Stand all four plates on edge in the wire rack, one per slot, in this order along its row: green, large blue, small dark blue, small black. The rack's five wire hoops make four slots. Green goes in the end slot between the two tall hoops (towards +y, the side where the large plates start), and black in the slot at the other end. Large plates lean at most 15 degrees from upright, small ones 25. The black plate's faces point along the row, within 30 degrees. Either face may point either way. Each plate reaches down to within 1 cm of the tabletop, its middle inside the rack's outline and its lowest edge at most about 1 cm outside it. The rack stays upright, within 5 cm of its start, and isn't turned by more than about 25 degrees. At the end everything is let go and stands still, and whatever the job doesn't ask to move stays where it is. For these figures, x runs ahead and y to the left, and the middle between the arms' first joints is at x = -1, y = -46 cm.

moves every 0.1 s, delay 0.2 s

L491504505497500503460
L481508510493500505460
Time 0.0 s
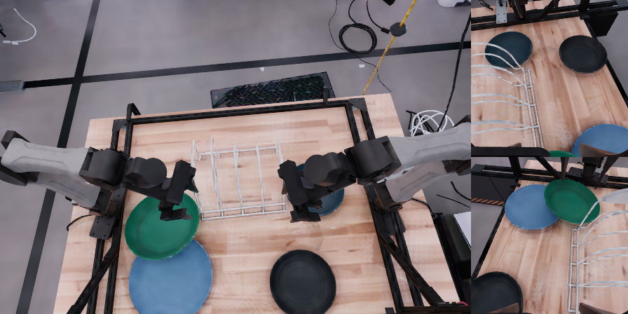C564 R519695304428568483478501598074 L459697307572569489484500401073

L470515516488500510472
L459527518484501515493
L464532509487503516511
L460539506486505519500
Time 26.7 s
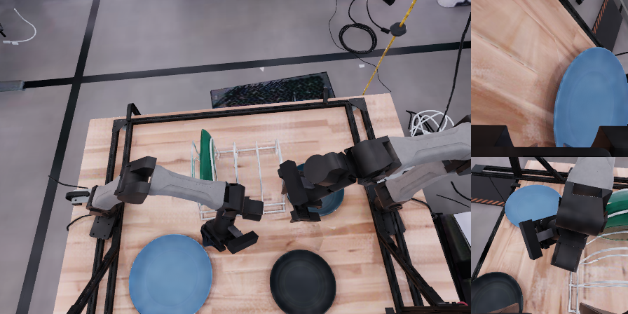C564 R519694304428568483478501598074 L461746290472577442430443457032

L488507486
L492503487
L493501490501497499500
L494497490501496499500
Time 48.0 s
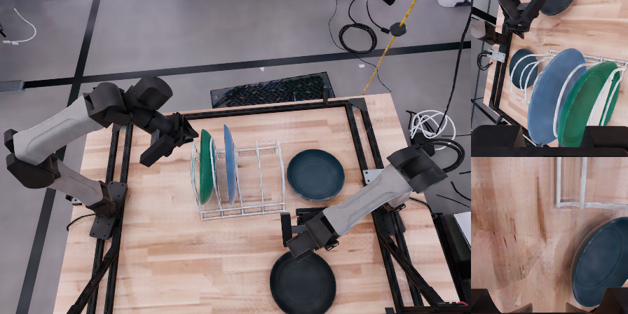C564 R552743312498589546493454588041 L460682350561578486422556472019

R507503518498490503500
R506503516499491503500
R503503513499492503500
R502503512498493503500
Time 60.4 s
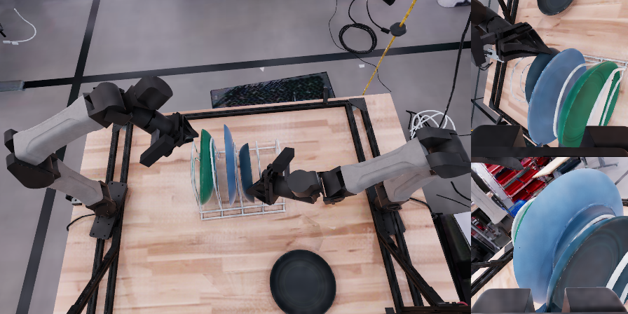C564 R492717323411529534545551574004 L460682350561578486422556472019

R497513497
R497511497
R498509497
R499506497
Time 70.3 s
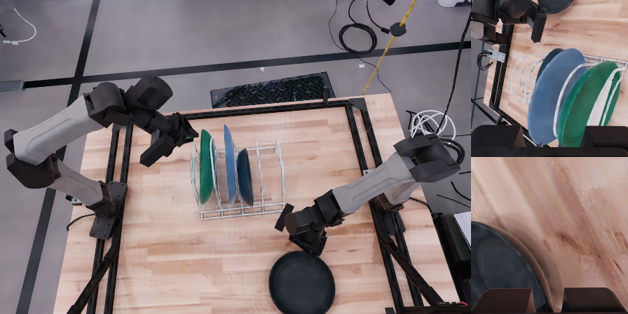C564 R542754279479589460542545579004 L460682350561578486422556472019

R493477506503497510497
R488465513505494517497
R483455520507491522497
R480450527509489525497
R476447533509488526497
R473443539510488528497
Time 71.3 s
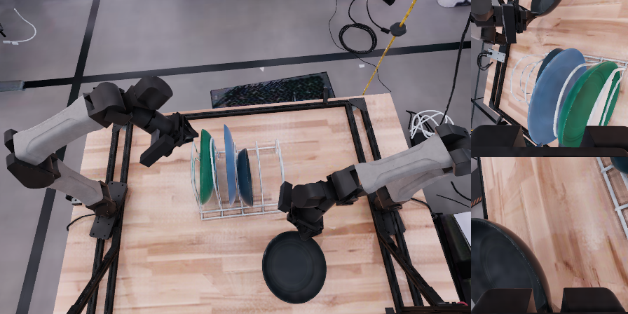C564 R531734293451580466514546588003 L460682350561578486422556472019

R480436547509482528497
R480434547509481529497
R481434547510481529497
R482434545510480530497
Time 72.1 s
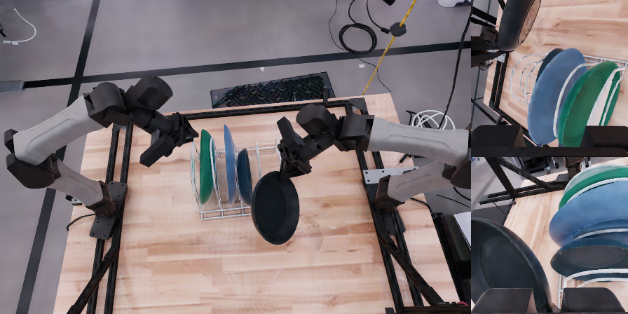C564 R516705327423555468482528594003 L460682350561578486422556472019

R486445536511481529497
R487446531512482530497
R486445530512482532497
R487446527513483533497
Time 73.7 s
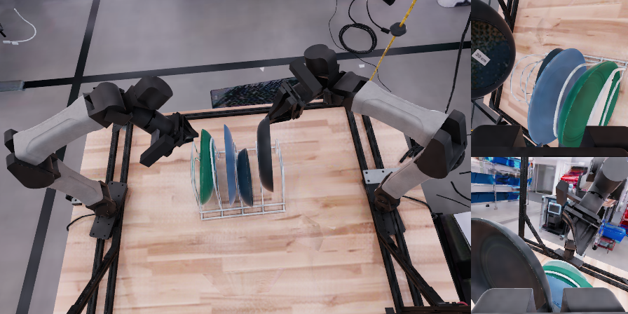C564 R504676355415511449448485584003 L460682350561578486422556472019

hold
hold
R502505502501499500497
R503507505502497500497
R504514509504495500497
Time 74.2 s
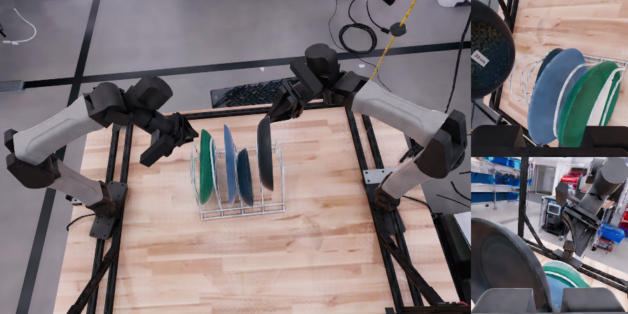C564 R504676356414510449448484584003 L460682350561578486422556472019

R504521511504494499497
R504527510503495498497
R505530508503496497497
R506530507504497497497
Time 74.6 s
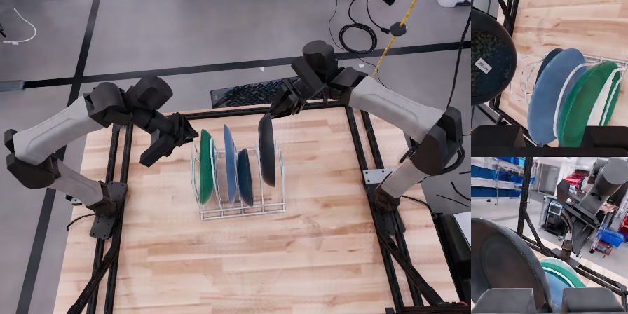C564 R505678360416511447446478581003 L460682350561578486422556472019

R507528508505497498497
R507532510506498499497
R507536512507498499497
R505543513509498499497
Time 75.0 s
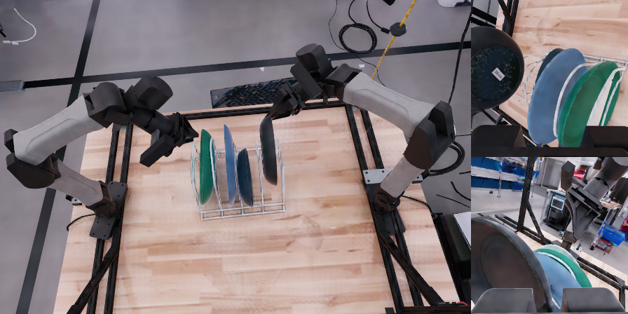C564 R506686364417515447445473579003 L460682350561578486422556472019

R504549514511499498497
R503541508508499497497
R504546508509500497497
R505550508510500496497
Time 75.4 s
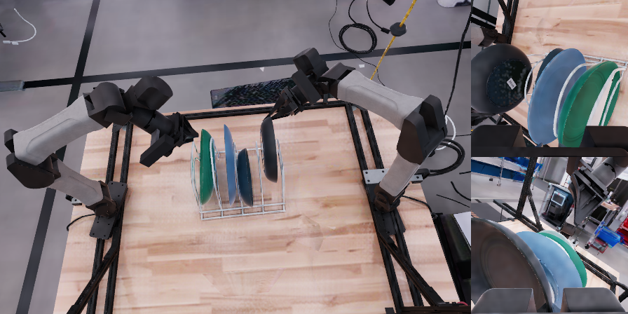C564 R506695369417519447445462574003 L460682350561578486422556472019

R505546506507501495497
R502546507508501495497
R500541505509501496497
R499534505508501497497
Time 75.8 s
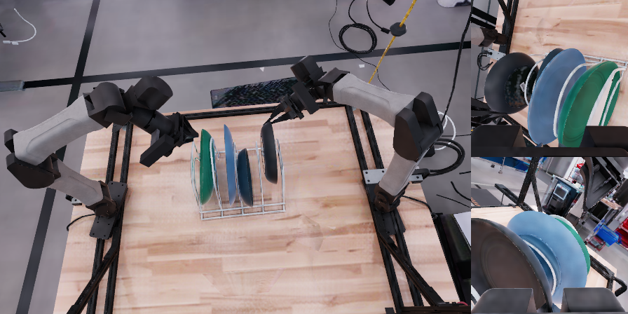C564 R506705371417523449444455570003 L460682350561578486422556472019

R498533504506501497497
R497531503504501497497
R497530502502501497497
R497528501501500497497
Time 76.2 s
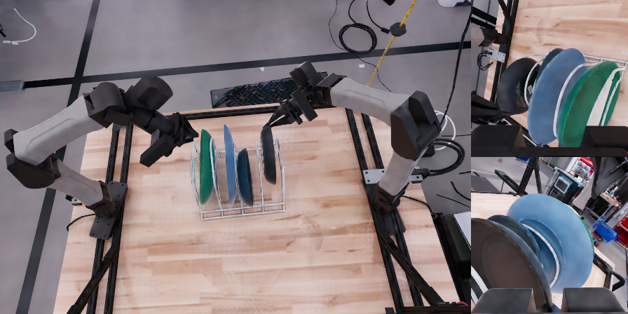C564 R506710373417527451445451567003 L460682350561578486422556472019

R498526499500500497497
R498525497500500497497
R499525496499500496497
R498525496499500496497
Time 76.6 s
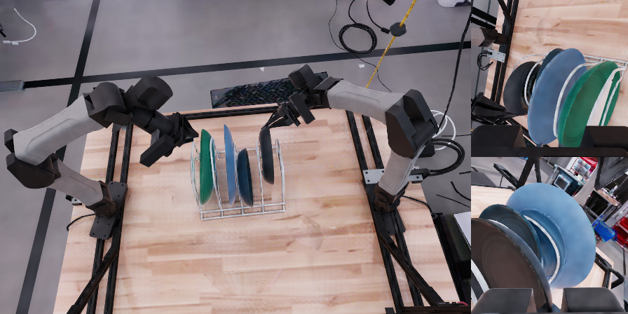C564 R505715374417527452445449566003 L460682350561578486422556472019

R498523496498500496497
R500521494498500496497
R500519493498500496497
R501517493498500495497
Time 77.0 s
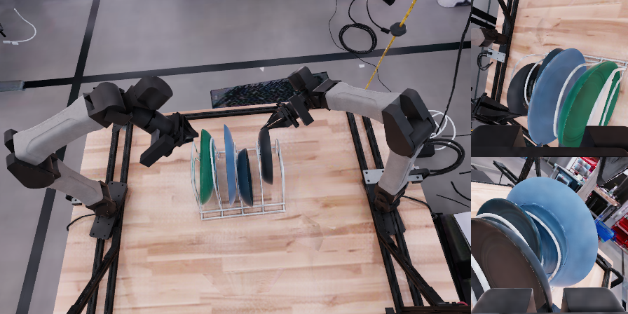C564 R504717375416527452446447566003 L460682350561578486422556472019

R501516493498500495497
R501516493498500495497
R501515493497500496497
R501512495498500497497
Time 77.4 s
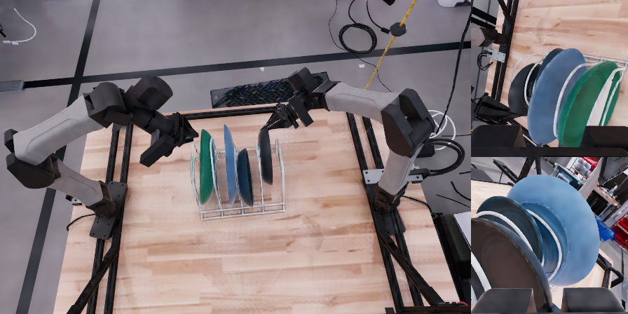C564 R504718375416528453446447565003 L460682350561578486422556472019

R501506499
hold
R500498501
R500498501
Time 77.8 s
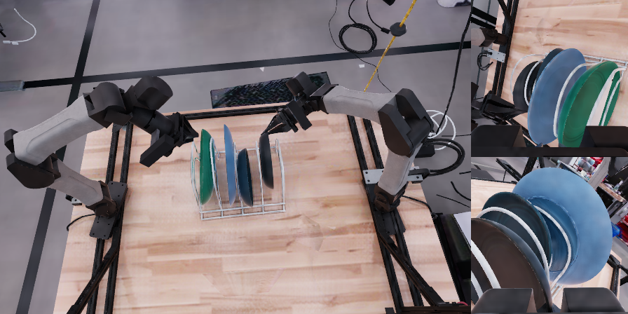C564 R505722373418529452444451566003 L460682350561578486422556472019

R500498501
R500498501
R500498501
R500498501
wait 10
R499498502500500500517
R497497503500500500517
R497497503500500500516
R497497503
R507497508499504500500
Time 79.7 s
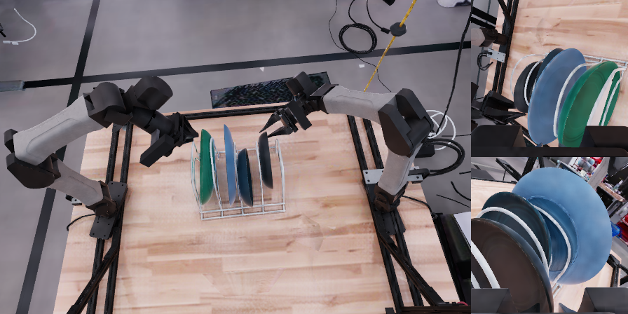C564 R505722373417529452444450566022 L460682350561578486422556472019

R517496514497508499500
R527496520497513499500
R533497521496516499500
R531496518497515500500
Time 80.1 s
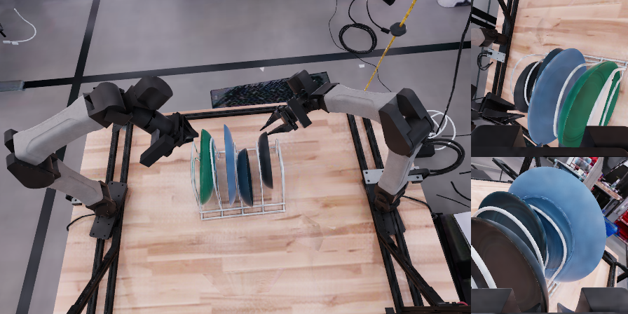C564 R506722376416529454446452569020 L460682350561578486422556472019

R519495511499510501500
R515495509501508501500
R515497506502507500500
R517497506503507499500
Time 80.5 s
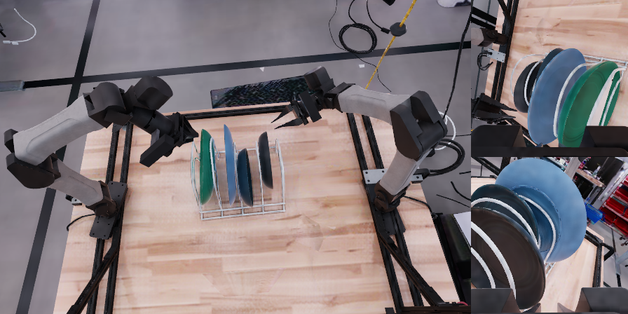C564 R514721382410528466456454577020 L460682350561578486422556472019

R516497506503507499500
R514498505503506500500
R513500503502505500500
R513500503502505499500
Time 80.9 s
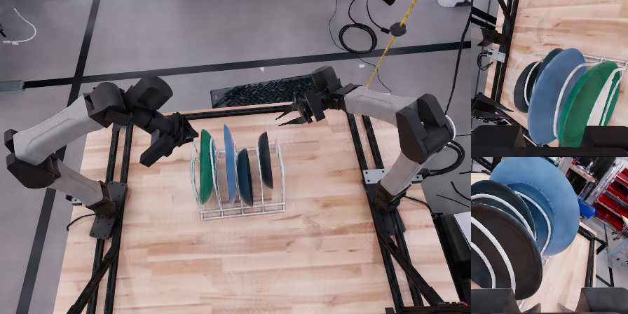C564 R518720384409528471460453579020 L460682350561578486422556472019

R512499503502505499500
R511499502502504499500
R509499500502503500500
R507501500
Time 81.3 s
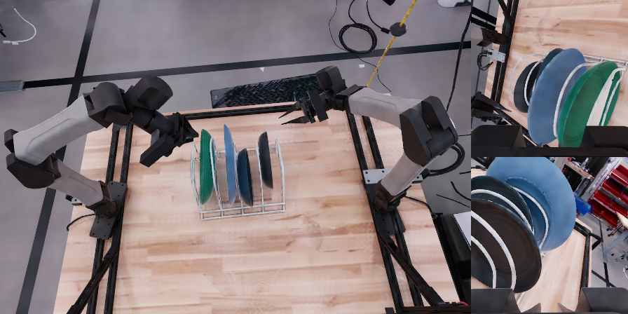C564 R521720386407529476464452580020 L460682350561578486422556472019

R505501499
R504500499
R504500499
R504500498
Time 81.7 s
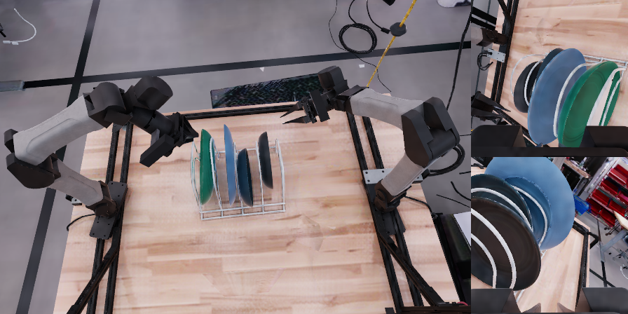C564 R522720386407529477465451580020 L460682350561578486422556472019

R504500499
R503500499
hold
hold
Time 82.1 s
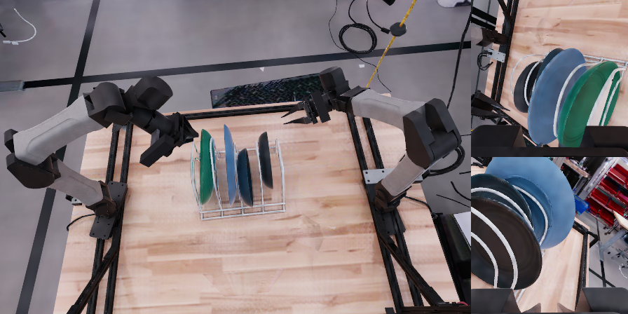C564 R522720386407529478466450580020 L460682350561578486422556472019

hold
hold
hold
hold
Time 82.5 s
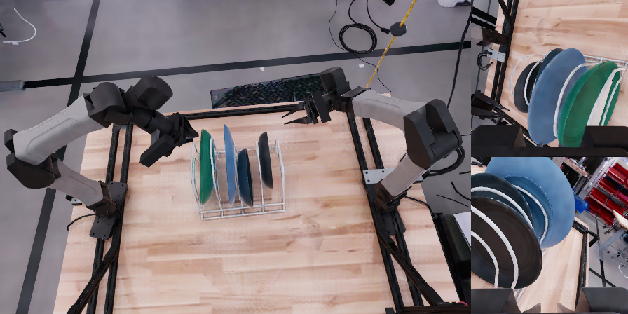C564 R523720386407529478466450580020 L460682350561578486422556472019

hold
hold
hold
hold
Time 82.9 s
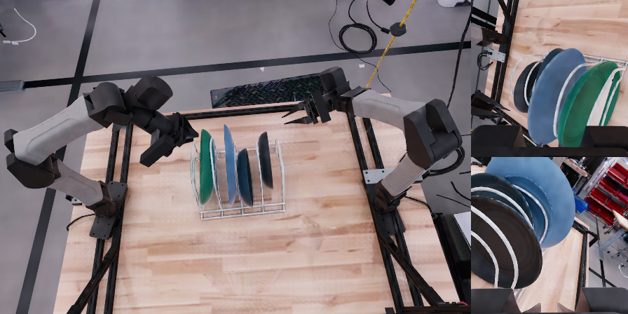C564 R523720386407529478466450580020 L460682350561578486422556472019

hold
hold
hold
hold
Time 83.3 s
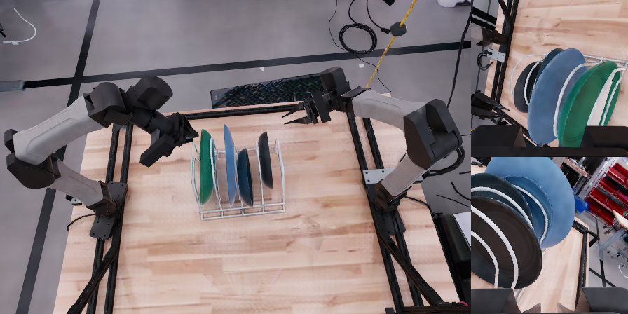C564 R523720386407529478466450580020 L460682350561578486422556472019

hold
hold
hold
hold
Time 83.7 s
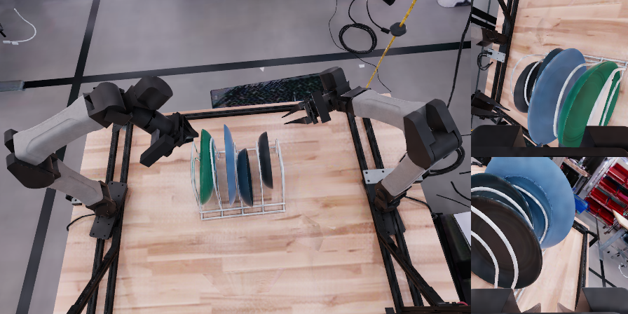C564 R523720386407529478466450580020 L460682350561578486422556472019

done
